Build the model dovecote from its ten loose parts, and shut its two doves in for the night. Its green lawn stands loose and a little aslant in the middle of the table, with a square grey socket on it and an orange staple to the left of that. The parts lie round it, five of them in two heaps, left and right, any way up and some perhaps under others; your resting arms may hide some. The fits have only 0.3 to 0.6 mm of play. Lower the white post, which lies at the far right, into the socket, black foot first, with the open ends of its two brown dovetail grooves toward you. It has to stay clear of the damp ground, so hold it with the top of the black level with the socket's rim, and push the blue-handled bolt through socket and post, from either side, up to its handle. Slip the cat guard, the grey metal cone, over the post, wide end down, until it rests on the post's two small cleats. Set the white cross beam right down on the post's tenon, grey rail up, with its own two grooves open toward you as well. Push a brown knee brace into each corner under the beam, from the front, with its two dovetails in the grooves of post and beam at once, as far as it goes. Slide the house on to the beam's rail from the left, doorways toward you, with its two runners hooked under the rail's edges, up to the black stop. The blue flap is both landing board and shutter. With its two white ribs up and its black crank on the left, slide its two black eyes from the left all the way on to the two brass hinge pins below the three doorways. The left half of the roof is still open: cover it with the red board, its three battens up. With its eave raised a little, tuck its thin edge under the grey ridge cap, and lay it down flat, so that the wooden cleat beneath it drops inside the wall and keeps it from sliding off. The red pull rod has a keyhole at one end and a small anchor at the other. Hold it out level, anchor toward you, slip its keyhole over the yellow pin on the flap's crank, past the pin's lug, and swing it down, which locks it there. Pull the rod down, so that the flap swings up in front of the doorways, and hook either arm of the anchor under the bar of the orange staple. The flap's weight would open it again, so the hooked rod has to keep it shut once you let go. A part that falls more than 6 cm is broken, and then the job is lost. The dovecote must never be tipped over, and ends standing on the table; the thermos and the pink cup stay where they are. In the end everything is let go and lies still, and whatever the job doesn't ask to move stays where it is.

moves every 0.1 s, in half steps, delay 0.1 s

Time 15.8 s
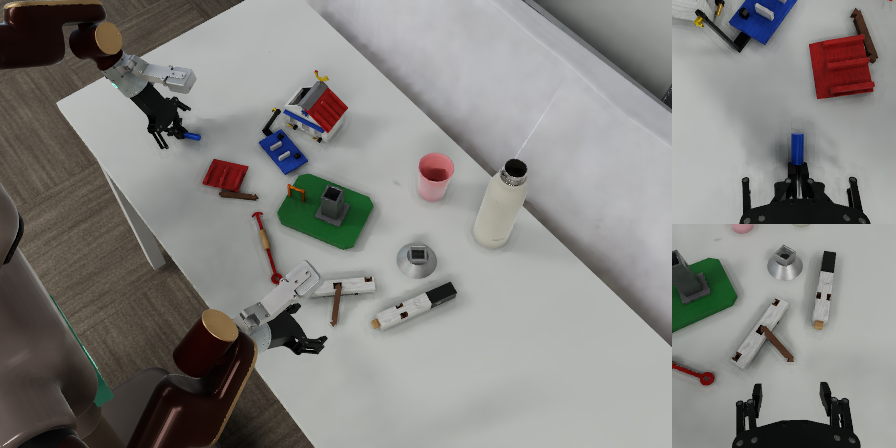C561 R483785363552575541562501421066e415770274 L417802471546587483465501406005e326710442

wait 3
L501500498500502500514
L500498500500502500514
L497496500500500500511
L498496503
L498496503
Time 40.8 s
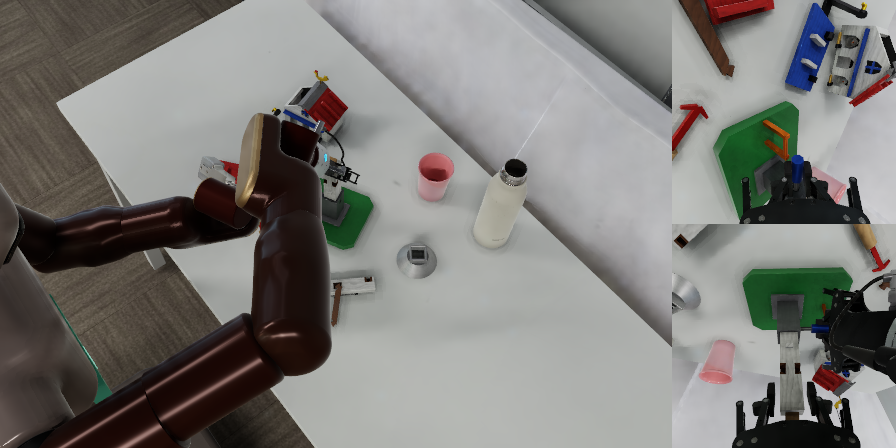C561 R493764426521586546409500542036e480683321 L482787431547570554530430564013e378765390

L509500495
L511500496
L511500496
L512500494
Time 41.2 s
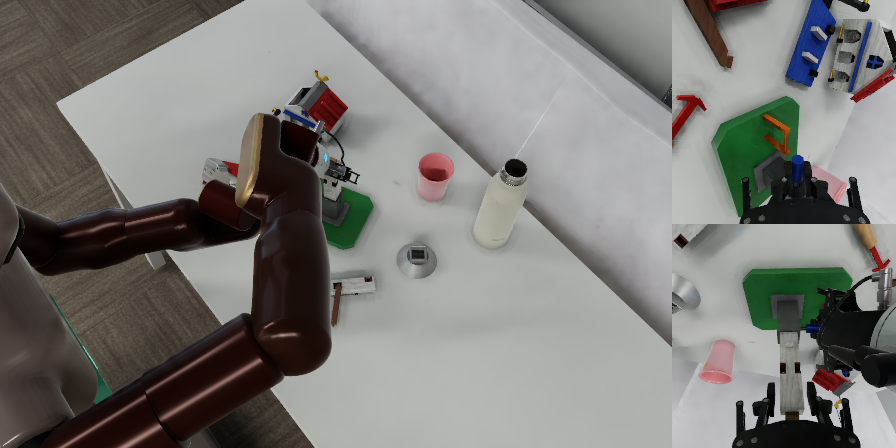C561 R493764426521586546409500542036e480683321 L484787430547570555530430564013e380765389

L508500496
L508500496
L511500496
L500500500
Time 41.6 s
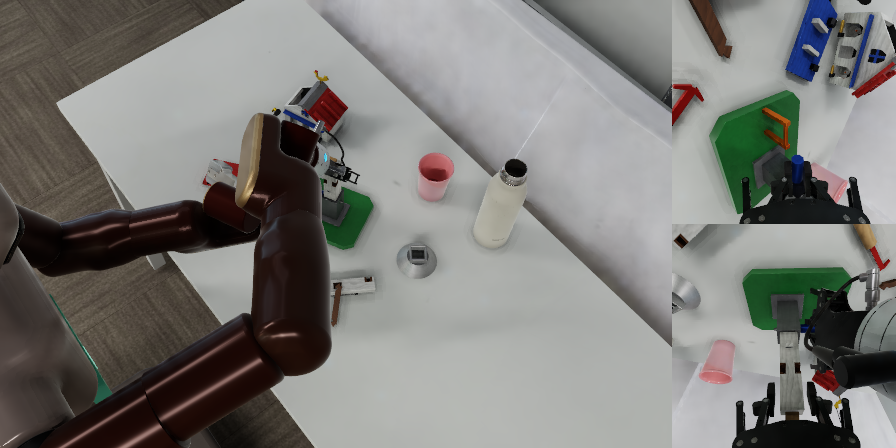C561 R493764426521586546409500542036e480683321 L486787429546570555530430565013e381764388

L500500500
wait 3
L498500499500500500514
L498498499500500500514
L498498499500500500511
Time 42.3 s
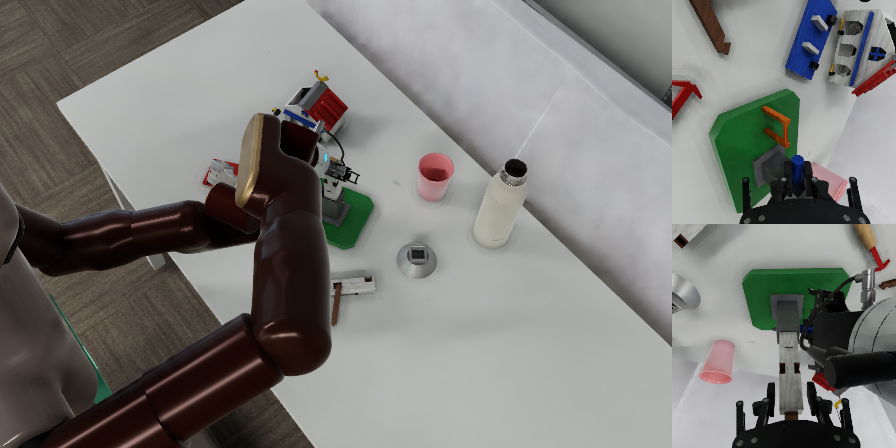C561 R493764426521586546409500542036e480683321 L486787429546570555530430565023e382764388

L498496499
hold
hold
hold
